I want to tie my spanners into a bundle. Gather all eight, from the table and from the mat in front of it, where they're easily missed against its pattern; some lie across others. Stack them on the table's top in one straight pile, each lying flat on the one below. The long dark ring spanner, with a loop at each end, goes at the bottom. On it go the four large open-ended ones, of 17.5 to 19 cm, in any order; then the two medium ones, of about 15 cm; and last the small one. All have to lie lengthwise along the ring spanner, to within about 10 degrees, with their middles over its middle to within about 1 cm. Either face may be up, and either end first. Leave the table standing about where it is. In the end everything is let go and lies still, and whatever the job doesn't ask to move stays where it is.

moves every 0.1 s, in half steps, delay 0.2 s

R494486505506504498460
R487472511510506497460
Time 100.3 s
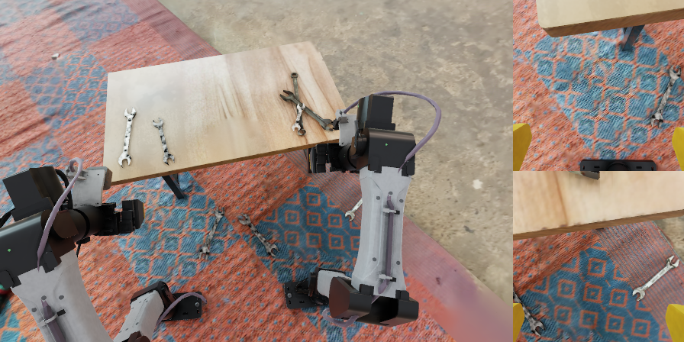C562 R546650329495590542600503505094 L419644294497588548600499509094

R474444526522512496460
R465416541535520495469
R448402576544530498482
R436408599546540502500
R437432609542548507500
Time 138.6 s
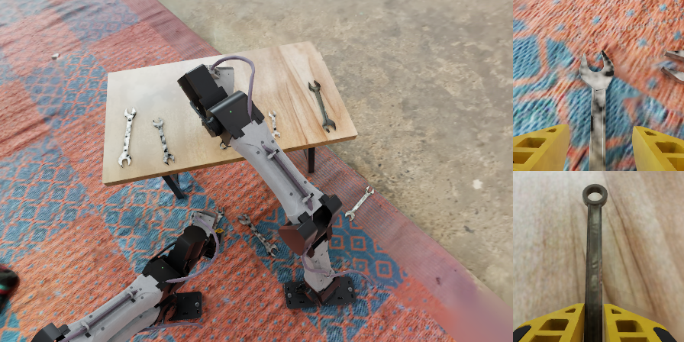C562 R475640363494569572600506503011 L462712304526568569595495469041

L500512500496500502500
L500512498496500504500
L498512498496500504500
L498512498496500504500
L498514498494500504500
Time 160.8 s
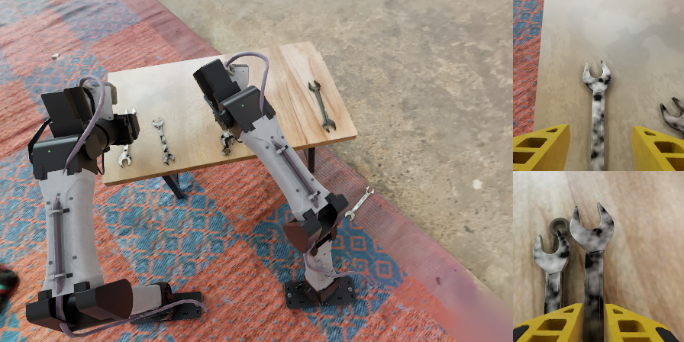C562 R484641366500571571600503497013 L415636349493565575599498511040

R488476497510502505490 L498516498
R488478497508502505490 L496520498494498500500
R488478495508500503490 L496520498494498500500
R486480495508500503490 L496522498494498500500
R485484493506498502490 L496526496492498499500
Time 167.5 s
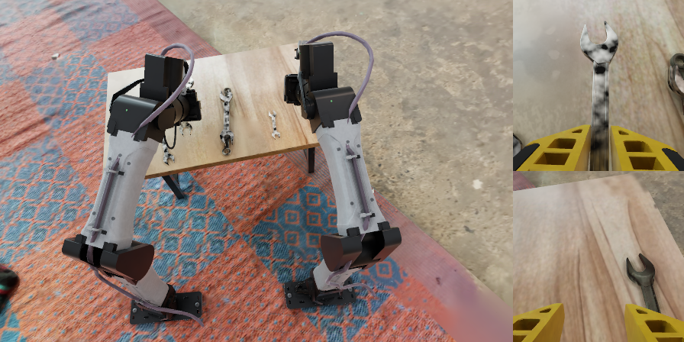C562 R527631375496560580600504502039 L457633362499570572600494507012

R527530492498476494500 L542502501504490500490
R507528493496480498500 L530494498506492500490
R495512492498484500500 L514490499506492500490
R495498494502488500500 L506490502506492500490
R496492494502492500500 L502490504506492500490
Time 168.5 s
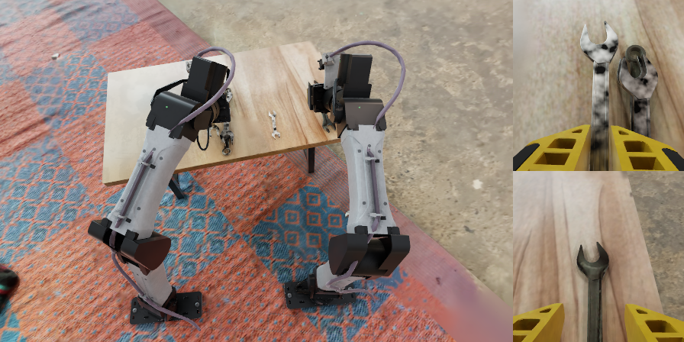C562 R539639375490561579599499512039 L469637363496571571599495510012

R498492494 L502494504504494500490
R500494494 L502494502504494500490
R500496496 L502494502504494500490
L502494504504494500490
L502494504504494500490
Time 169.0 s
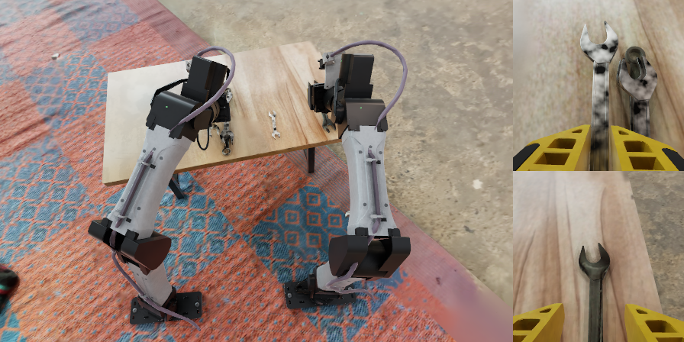C562 R539638375489560579599500514039 L469636363496570571599495510012

L502494502504494500490
L502494502504494500490
L502494502504494500490
L502494504504494500490
L502494502504494500490
L502494504
L502494504
L504494502
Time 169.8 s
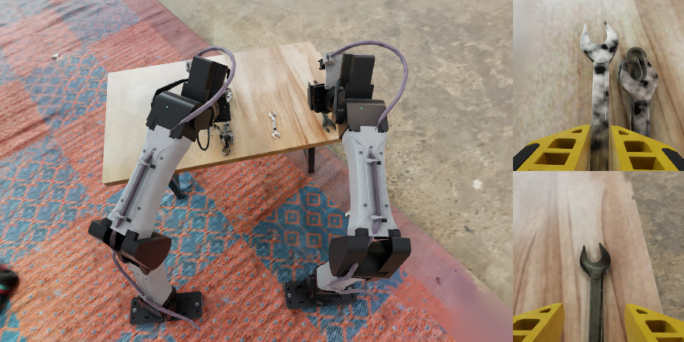C562 R539638375489560579599500514039 L469636363496570571599495511012

L504494502
L504494502
L502494502
L502494504
R500504498 L508494501504500500490
R500508498 L514496499
R502508498498500502500 L518496495502502500490
R502502500 L521498494502504500490
R502500500 L516498495
R500504500500500500500 L519498493502504500490
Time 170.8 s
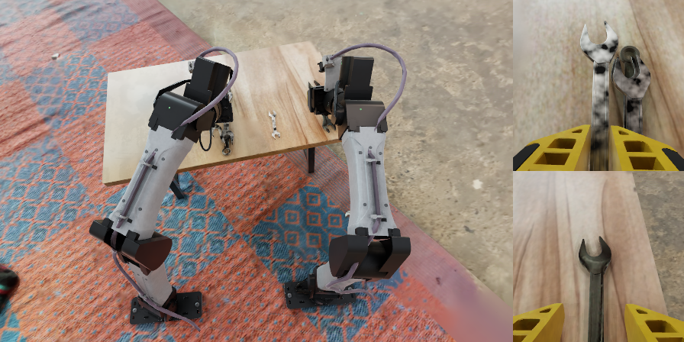C562 R539640374489562578599500514039 L471636362497570571599495510012

R500506498 L519500493
R500502500500500500500 L521500492500504500490
R500502498 L521502492500504502490
R502500500500500500500 L519502491500504500490
R502506498498500500500 L519502491500504500490
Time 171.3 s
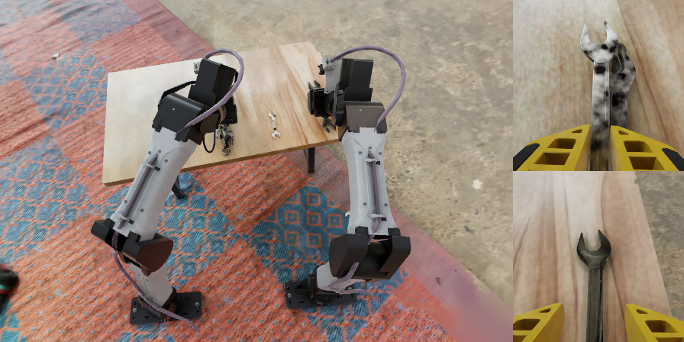C562 R539642374488563577599501514039 L474636361499570572600495507012

R502508498498500500500 L519502491500504500490
R500512498496500500500 L519502491498504500490
R500516498 L515502493
R500516498496500500500 L508502495
R500516498496500500500 L508498499
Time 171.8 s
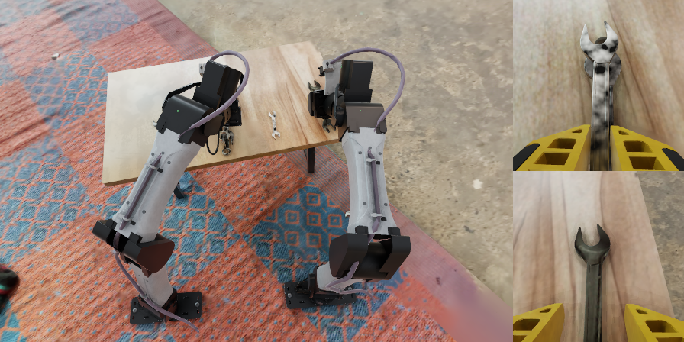C562 R540643374488564576599501514039 L477636360500570571600495505012

R500512498496500500500 L508498499
R500514498 L508498499
R500514498496500500500 L508498499
R500516498494500502500 L508498499
R500516498 L508498499
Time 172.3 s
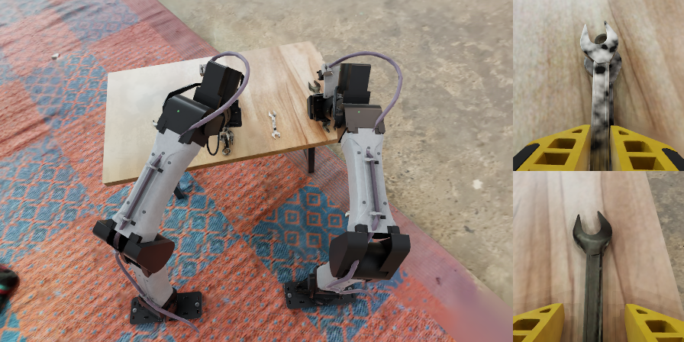C562 R540647373488566574599502514039 L477637360500571571600495505012

R500516498 L508498499
R500522496494502500500 L508498501
R500528496492502501500 L506498500
R500528496492502501500 L504498500
R500500500500500500500 L500500500
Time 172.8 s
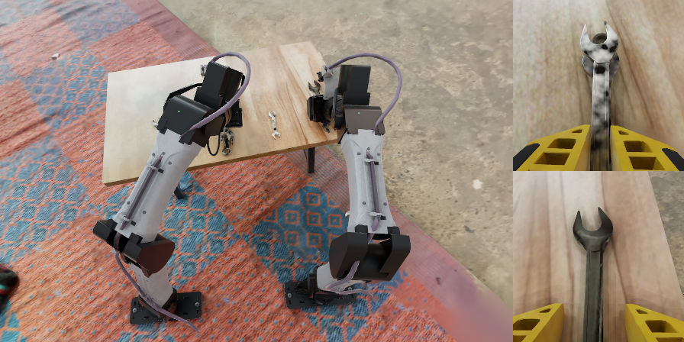C562 R539647372488566574599502515039 L477637360500571571600495504012

hold
hold
hold
R500500500500500500461 L500506500498500502490
R500502500500500500461 L500514500
R500502500500500500486 L500516500496500504490
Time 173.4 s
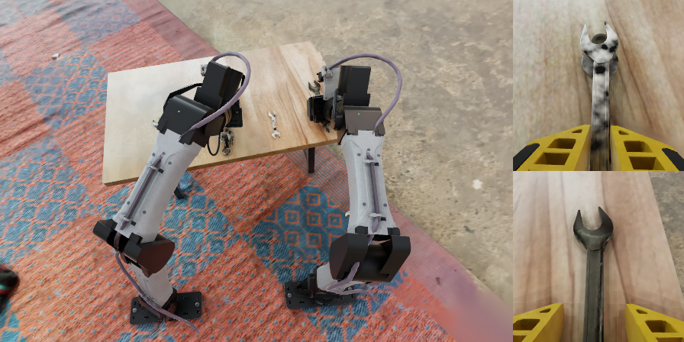C562 R539647372488566574599502515027 L477637360501571571600495504012

R500502500500500500488 L500522500494500504490
R500502500500500500488 L500522500494500504490
R500502500500500500488 L500524498492500505490
L500528500492500505490
L502528500492500505490
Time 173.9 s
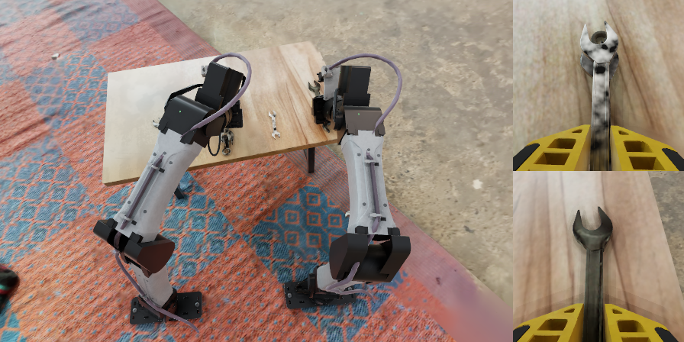C562 R540647372488566574599502515012 L477638360500571570600496504012

L502528502494500504490
L502532502492500505490
L502530500492500505490
L502526500494500504490
L502530500492500505490
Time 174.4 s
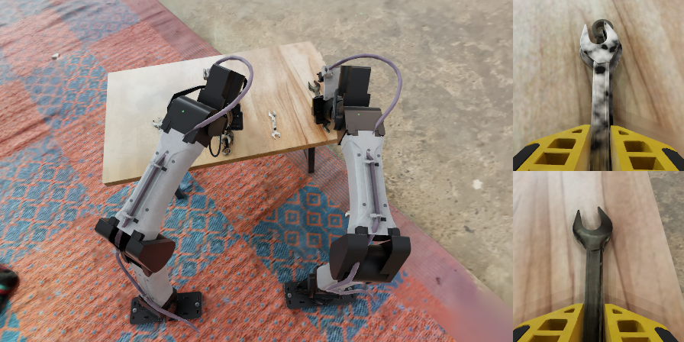C562 R540647372488566574599502515012 L477640359499573568600497504012

L500534498492500505490
L500536498490500505490
R500500500 L500500500500500500490
L500500500
hold
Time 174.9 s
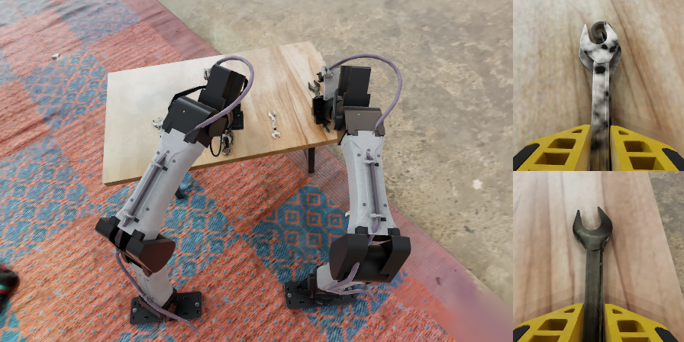C562 R539647372488566574599502515012 L477641360499573569600497504012

hold
L500502500500500500517
L500502500500500500517
L500502500500500500514
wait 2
L498504498
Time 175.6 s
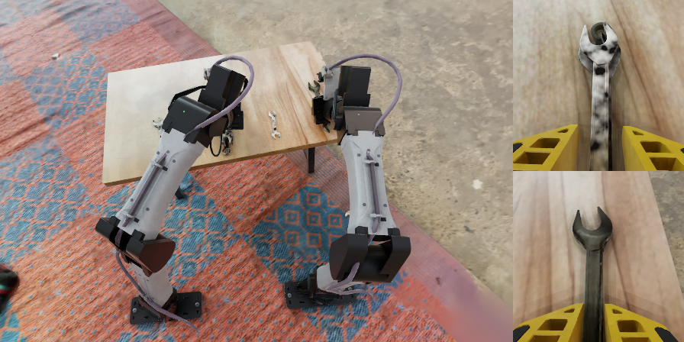C562 R539647372488566574599502515012 L478640360499572569600497504028

R500490502504500500490 L500494498500500500500
R500478504 L500480498504500498500
R500464506510500499490 L500462500508500495500
R501446508514500499490 L502446502513500493500
R487426513518502499490 L485434493515502493513
R473408514522506502490 L467434483513502493513
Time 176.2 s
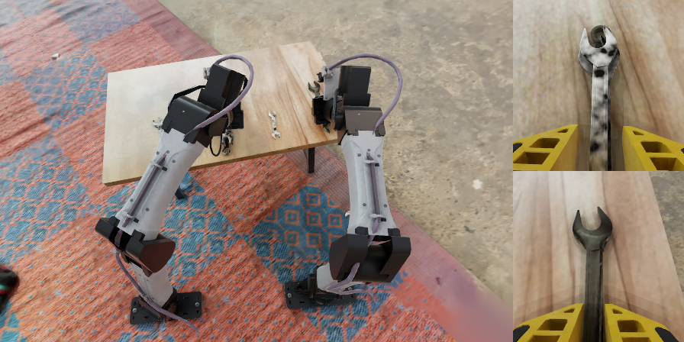C562 R539647372488566574599502515012 L478639360500571570600496504028

R435412513516514505490 L427442456504504498506
R397430508507518509490 L387438433500504502500
R373446506505524512490 L361446412498502504500
R373454506505530512490 L361460408496504506500
R378460498505534512490 L367480405494502505500
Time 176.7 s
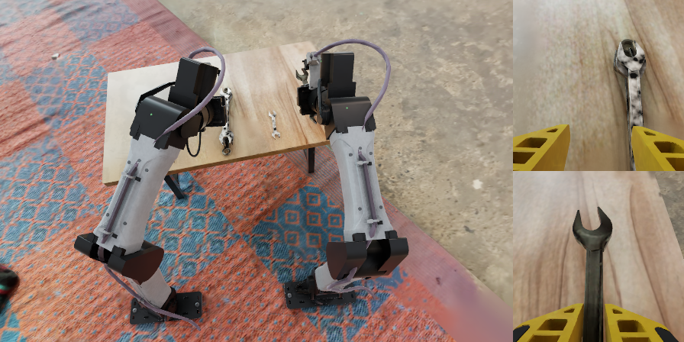C562 R526636372488563577599502514012 L465629354501569572600493506040

R380460496509536513490 L373494405492502505500
R390474495511536511490 L387500407494500505500
R402488496511536509490 L399500410496500506500
R426500496510530505490 L422502423496500504500
R440502495510524503490 L437504435498500504500
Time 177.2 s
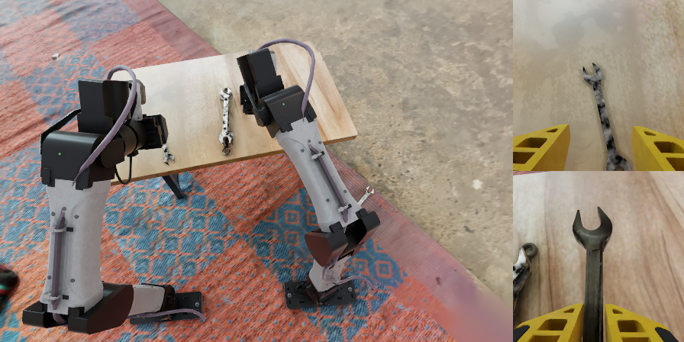C562 R496634368493565575600504506012 L435625335494571570599495514040

R462492495510516503490 L460506455
R472484496512512503490 L473506466498504504500
R488476501512510505490 L489506481498506502500
R494476504510508505490 L499506488496506502500
R498478506510508505490 L501506492
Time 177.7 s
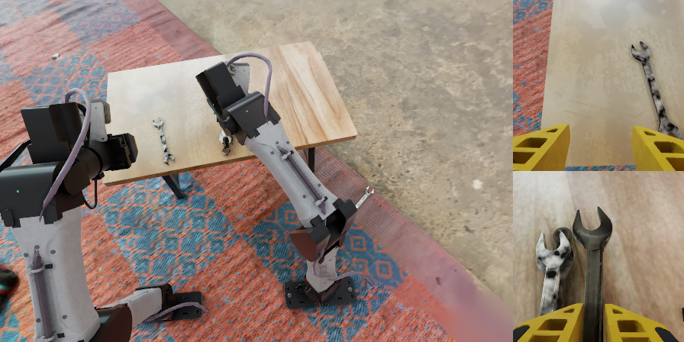C562 R484639366499566575600503499012 L423624325489571570598497518040

R495476508510508503490 L500504494
R495478508510506503490 L500502496
R495478508510506505490 L500502496
R494478505510506505490 L498502496
R494478505510506505490 L498502496
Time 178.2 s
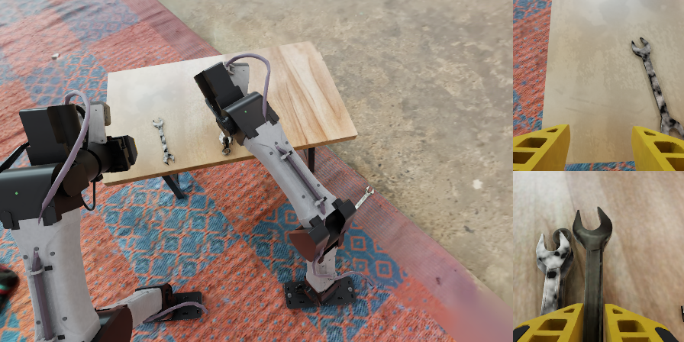C562 R484638366500566575600502498013 L423625324490571569599498517040

R494478505510506505490 L498502496
R494478505510504505490 L500502496
R494478505510504505490 L500502496
R496480506508504505490
R496482506508504503490
R496482506508504503490
R496484506508504503490
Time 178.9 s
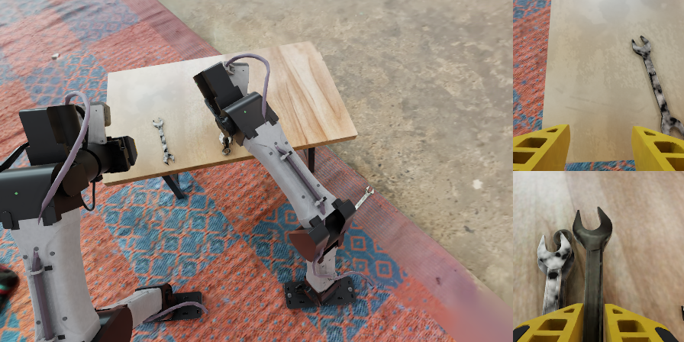C562 R484638366500565576600503498013 L423625324490572569599498516040

R496484506508504505490
R496484506508504505490
R496484506506504504490
R496484506506502502490
R496484506506502502490
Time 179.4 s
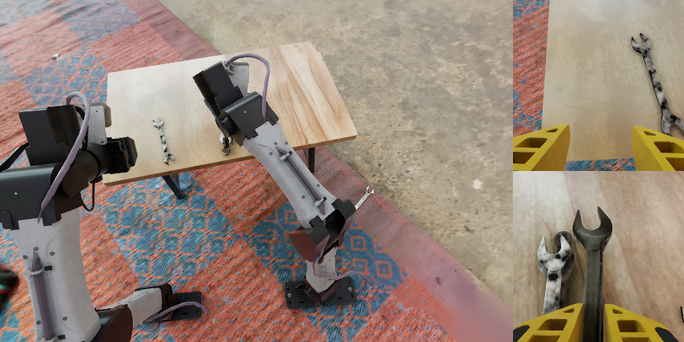C562 R484638366500565576600503497013 L423625323491572568599498516040

R496486504506502502490
R496488504506502502490
R496488504506502502490
R496488504506502502490
R496488504506502502490
R496488504506502502490
R498490502
R500492502
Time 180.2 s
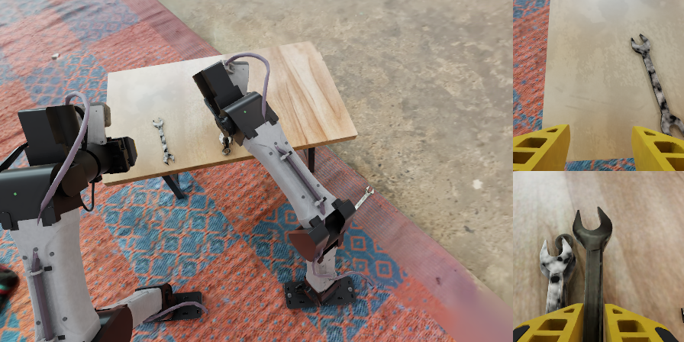C562 R484637366500564577600504497012 L423625323491572569599498516040

R500494502
R500494500
R500494500
R489496493500498502490
R475500484500494500490
R466502479498490500490
R464504475498488500490
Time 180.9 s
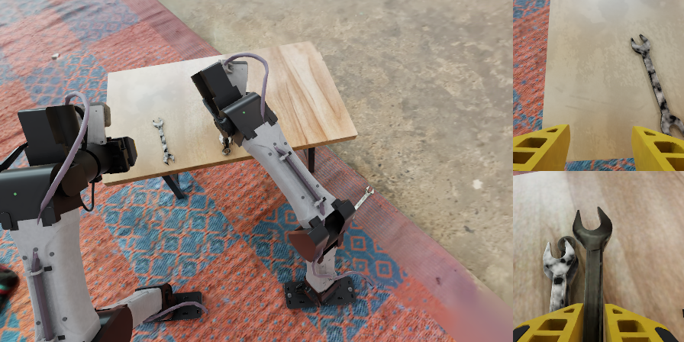C562 R483636366500563578600504498012 L423625323491572569599498516040

R474506480496490500490
R479506482496492500490
R489506489496494500490
R495506492
R496506494
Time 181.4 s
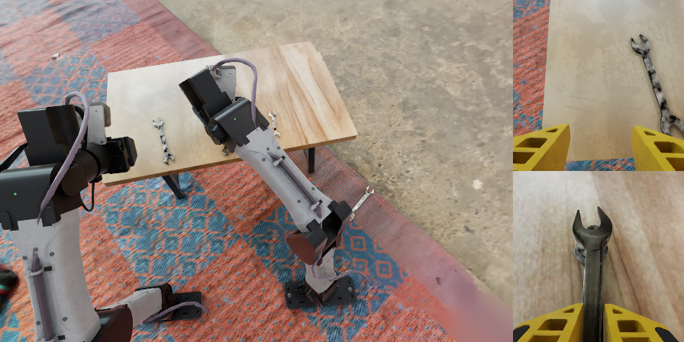C562 R477636362495563577600504503012 L423625323491572569599498516040

R498506494
R498506494
R498506494
R498506494
R498506494
R498506496
R498504496
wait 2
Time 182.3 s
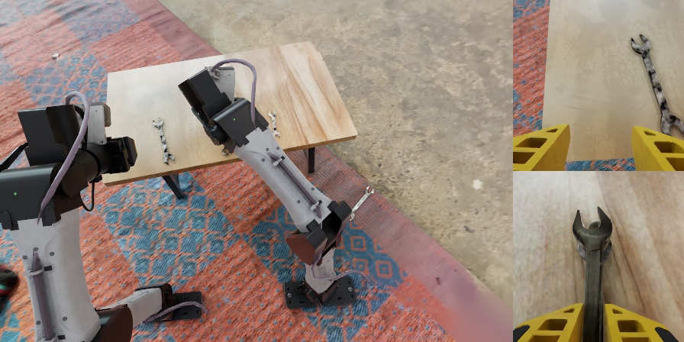C562 R476637362494564577600504504012 L423625323491572569599498516040

hold
R502508498498500498490
R502514498496500496490
R502516498
R500520498496500496490
R500522498496500496490
R500518500
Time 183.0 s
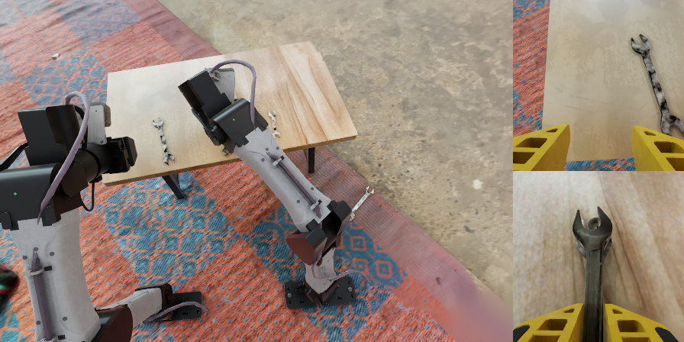C562 R476638361495565576600503505012 L423625323491572569599498516040

R500512500498500498490
R502510500
R504514498496500498490
R504518498496500496490
R500500500500500500490
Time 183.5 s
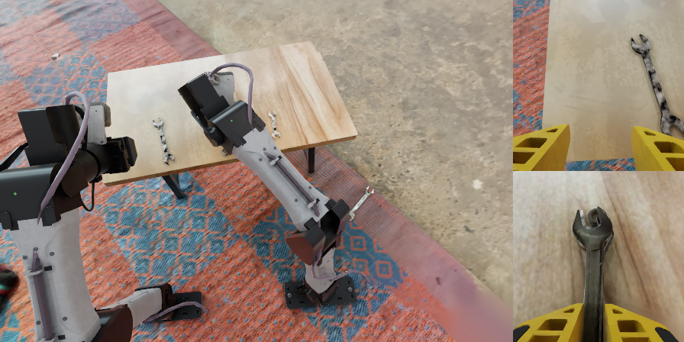C562 R476641361496566575600501505012 L423625323491572569599498516040

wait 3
R500500500500500500517
R500500500500500500517
R500500500500500500513
hold
hold
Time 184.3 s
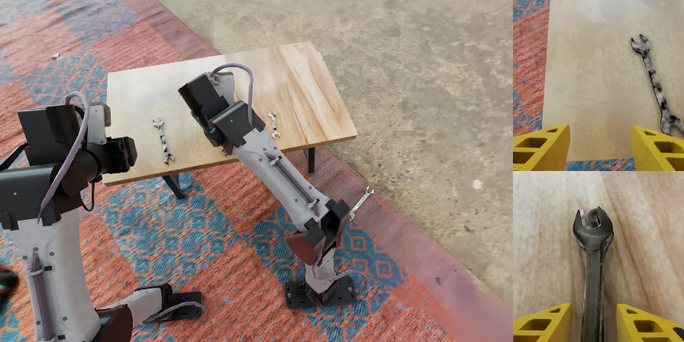C562 R476641361496566575600502505028 L423625323491572569599498516040

hold
R500490500502500502500
R498480502504500504500
R498464502507500507500
R498450504511500511500
R519446491511502509512 L507502513502496500500
R542446479511502509512 L514502525506492498500
R586454455510504505505 L530508551510486499500
R618464435506506502500 L541518568510480497500
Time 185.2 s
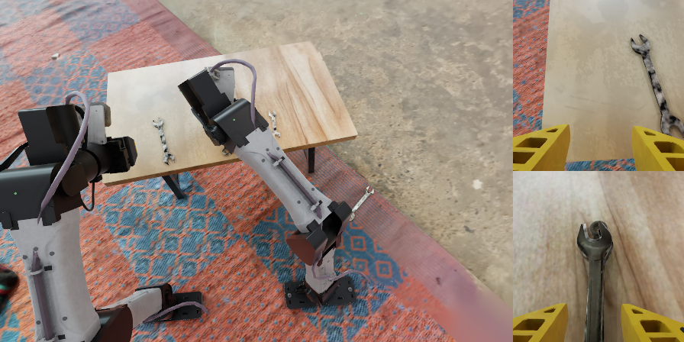C562 R476636361494564577600504505037 L423625324491571570599498515040

R644482427504510498500 L550540580511472493500
R647500426504512496500 L549550586511464493500
R645518423504514496500 L539560565507462493500
R643526425504516496500 L524564546504462494500
R642542433506522498500 L504558520498468498500
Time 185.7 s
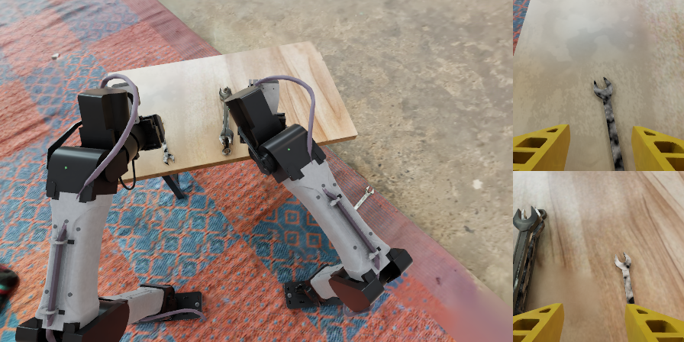C562 R502631346498560580600506498040 L436626340488562577597493521040

R639554441508526499500 L496550506494478502500
R634580459506532496500 L492534501496484502500
R627598474504536496500 L496526500498490502500
R619620494500538494500 L500520500498494502500
R614630505498538496500 L500520500
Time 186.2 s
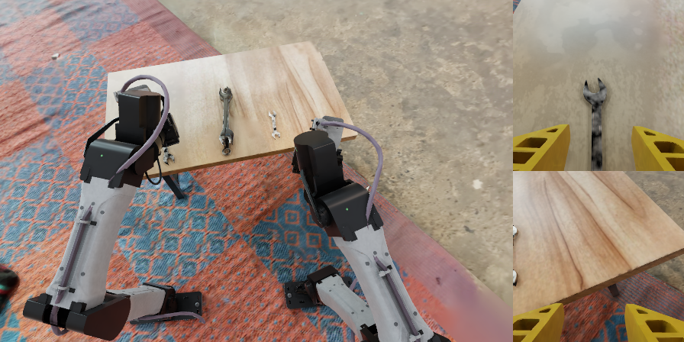C562 R533640334515554583597508477040 L438633345478563575594492534040

R607638513494536496500 L502518500
R601642514494534496500 L502518500
R595644514494530498500 L502518498
R591650511492528497500 L502518498
R588652503492526499500 L502518500
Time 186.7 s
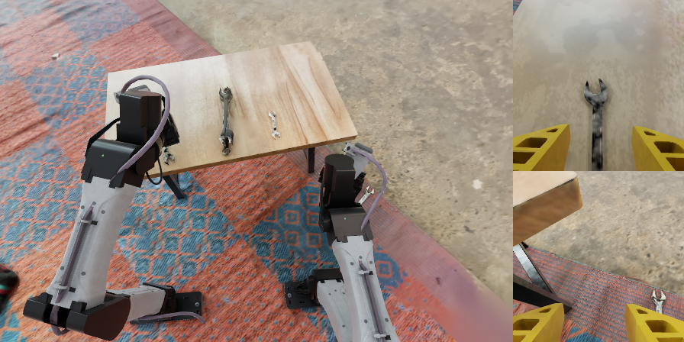C562 R557665337540549577586509450040 L438634345478562575594492534040

R585652493492522501500 L502518500
R574638480490520501500 L502518500
R562630473490516503500 L502518500
R544610472490510503500 L502518500
R535600469486508505500 L502518498
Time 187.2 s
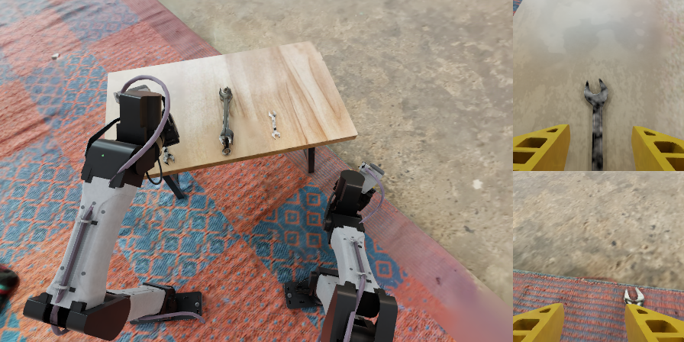C562 R576692338555547569574510434040 L438634345478562575594492534040

R518578473486504505500 L502514500
R508562479486500505500 L500508500
R503538484490498503500 L500506500
R501524488492498501500 L500506500
R501514492 L500506500
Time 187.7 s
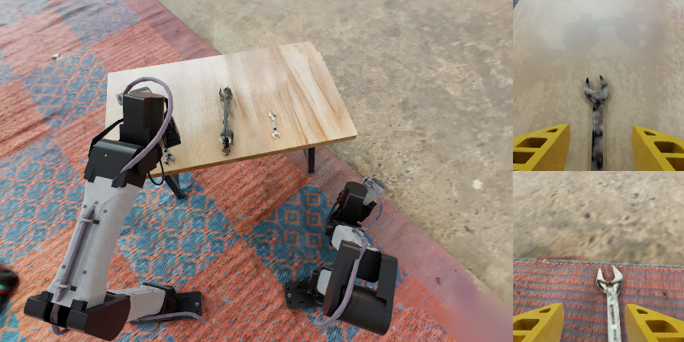C562 R582707334557552563570508429040 L438635345477563574593493535040

R501514492 L500506500
R501514492 L502506500
R503514490 L502504500
R503514492
R501514492
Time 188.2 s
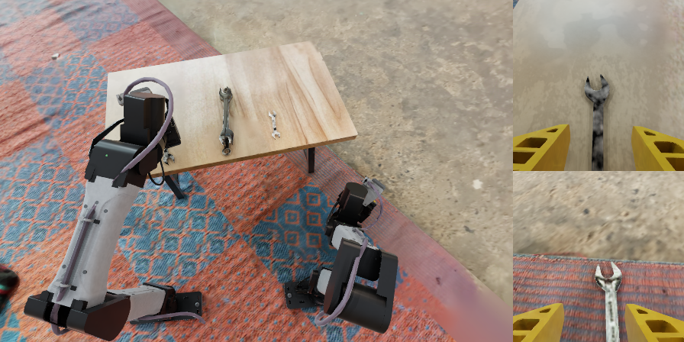C562 R582707334557553563570508429040 L438635345476563574593493536040

R503514492
R503514492
R501514492
R503514492
R503514490
R503512492
R503512492
R503512492
R503512492
R503512492
R501512492
R501512492
R501512492
R501510492
R501510492
R501510492
R501510492
R500510494 L500506500
R500508496 L500512498496500500500
R502504498 L500514496
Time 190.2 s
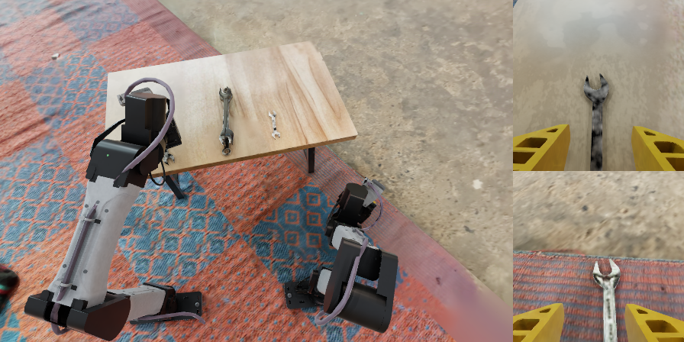C562 R582708333557554562571507430040 L438636345476563574593493536040

R500504498 L500514496496498502500
R500504498 L500518496494498502500
L500516496494498502500
L498518496494500502500
L498520494494500502500
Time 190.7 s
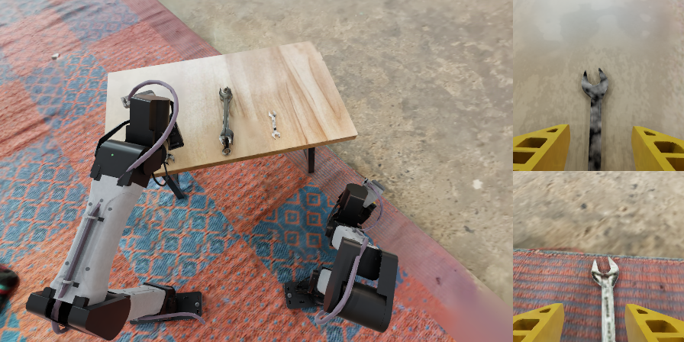C562 R582709333557554562571507429040 L438638345476565572593494536040

L498518494494500502500
L498514494494500502500
L498514494
L498516494494500502500
L498518494494500502500
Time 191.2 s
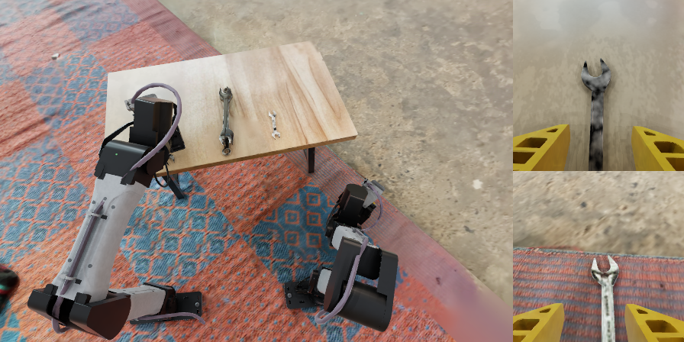C562 R582709333557554562571506430040 L438642345475567570593496537040

L498514494494500502500
L498516494494500502500
L498518494494500502500
L497520492494500502500
L498514494
